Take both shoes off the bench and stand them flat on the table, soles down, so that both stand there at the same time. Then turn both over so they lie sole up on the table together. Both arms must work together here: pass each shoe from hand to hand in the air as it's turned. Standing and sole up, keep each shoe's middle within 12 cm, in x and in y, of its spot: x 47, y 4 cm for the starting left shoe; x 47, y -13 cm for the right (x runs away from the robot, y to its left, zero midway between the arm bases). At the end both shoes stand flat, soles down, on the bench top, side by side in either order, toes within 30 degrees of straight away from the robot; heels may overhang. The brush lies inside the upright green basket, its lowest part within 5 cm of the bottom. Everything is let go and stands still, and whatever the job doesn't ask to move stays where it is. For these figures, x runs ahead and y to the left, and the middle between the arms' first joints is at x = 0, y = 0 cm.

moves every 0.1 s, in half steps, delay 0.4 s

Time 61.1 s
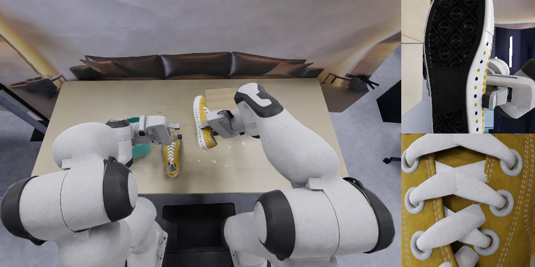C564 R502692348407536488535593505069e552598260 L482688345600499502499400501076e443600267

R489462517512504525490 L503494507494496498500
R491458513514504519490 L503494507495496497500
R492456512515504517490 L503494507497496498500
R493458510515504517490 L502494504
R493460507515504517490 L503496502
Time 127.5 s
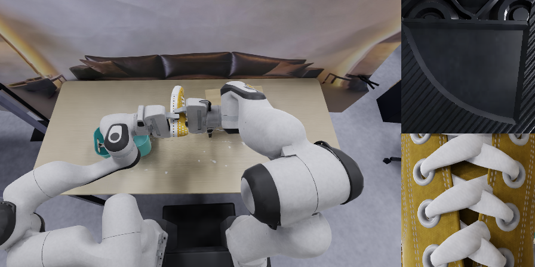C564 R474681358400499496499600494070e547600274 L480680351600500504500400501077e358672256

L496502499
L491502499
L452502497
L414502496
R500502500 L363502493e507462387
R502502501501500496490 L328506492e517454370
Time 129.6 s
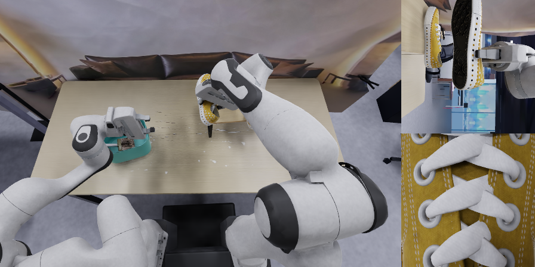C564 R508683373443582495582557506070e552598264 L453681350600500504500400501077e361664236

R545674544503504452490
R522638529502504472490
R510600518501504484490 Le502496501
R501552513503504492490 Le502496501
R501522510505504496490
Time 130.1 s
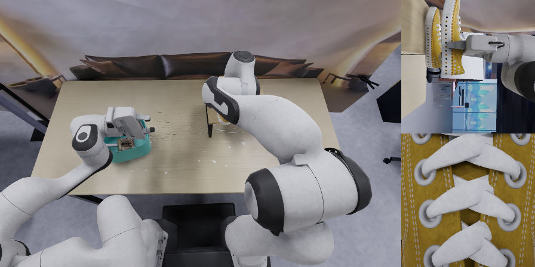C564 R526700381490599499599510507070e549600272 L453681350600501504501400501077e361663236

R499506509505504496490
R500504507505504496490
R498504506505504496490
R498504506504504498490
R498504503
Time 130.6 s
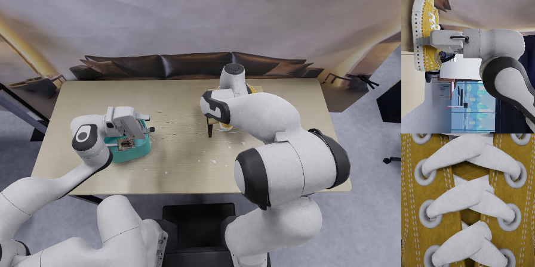C564 R528715383498600498600502507070e545602283 L453680350600500504500400501077e361663236

R499506502
R502506501
R502506501
R500506500
R500504500
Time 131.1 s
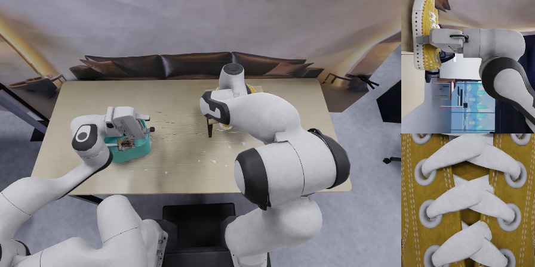C564 R527715384499600500600501506070e545602283 L453680350600500504500400501077e361663236

hold
hold
R500502500
R500508500
R501516498
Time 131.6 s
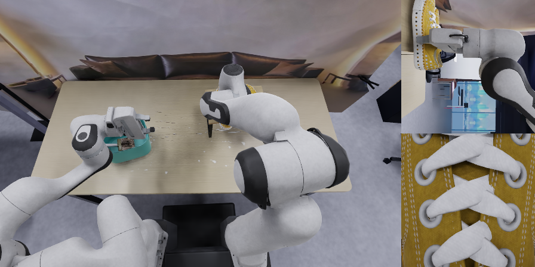C564 R528715384499600500600501506070e545603283 L453680350600500504500400501077e361662236

R499522497
R499522497
R498516499
R500508500
hold
R500502500500500500514
R500502500500500500509
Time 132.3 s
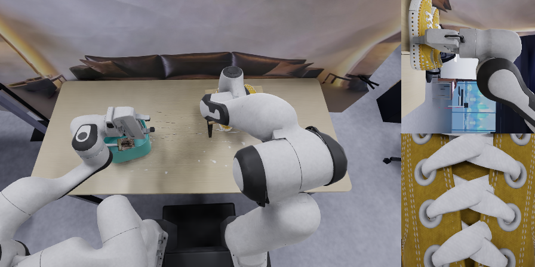C564 R528718383499600500600501506070e545603284 L453680350600500504500400501077e361662236

R500502500500500500509
R500502500500500500506
hold
R499504497
R499504497
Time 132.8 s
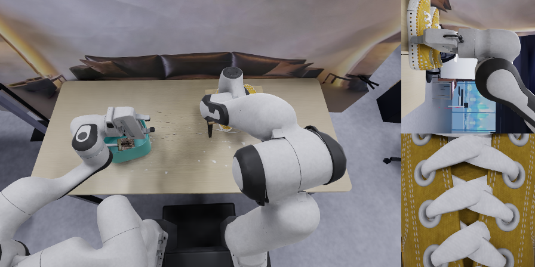C564 R528719384499600500600501506075e545603285 L453680350600500504500400501077e361662236

R499504497
R499504497
R499500497
R501498498
R500464500
R500432500
R501378484
R502334468
R504322450
R505328438
R504378447
R501424462
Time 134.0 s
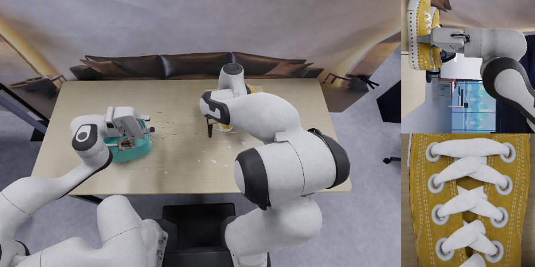C564 R528712384499600500600501506077e546602281 L453680350600500504500400501077e361662236

R501466477
R501492484
R501500488
R501498488
R499496490
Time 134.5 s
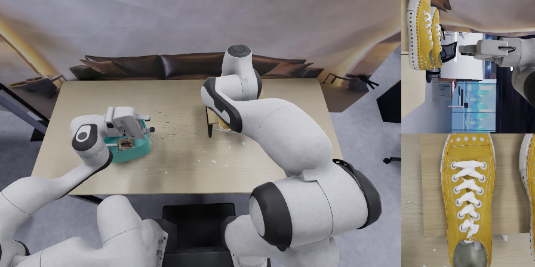C564 R528687378499600502600501506077e550598264 L453680350600500504500400501077e361662236

R501496491
R500496493
R499494494
R499494497
R499494497
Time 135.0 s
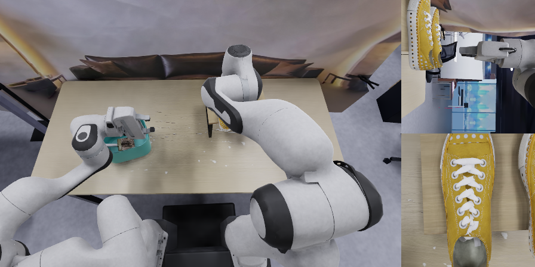C564 R528687377499600501600501506077e551598264 L453680350600500504500400501077e361662236

R498494499
R500496500
hold
hold
hold
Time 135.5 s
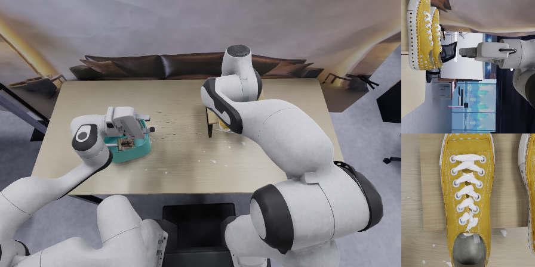C564 R528687376500600500600500506077e551598263 L453680350600500504500400501077e361662236

hold
hold
hold
hold
hold
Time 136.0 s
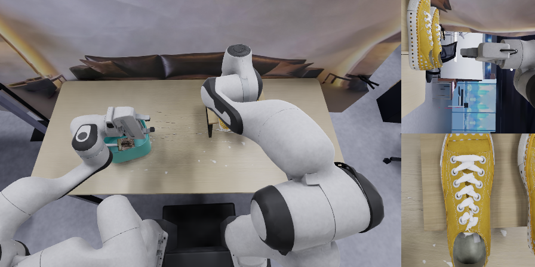C564 R528686376499600500600501506077e551598263 L453680350600500504500400501077e361662236

hold
hold
hold
hold
hold
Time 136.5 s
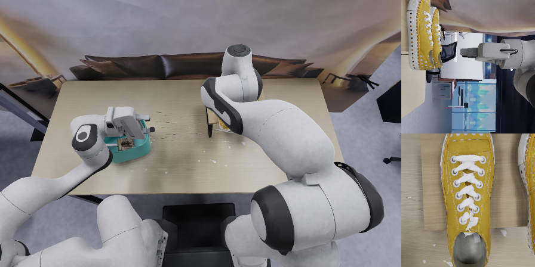C564 R528686376499600500600501506077e551598263 L453680350600500504500400501077e361662236

hold
hold
hold
hold
hold
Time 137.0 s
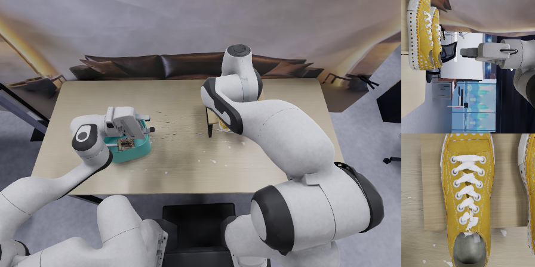C564 R528686376499600500600501506077e551598263 L453680350600500504500400501077e361662236

done
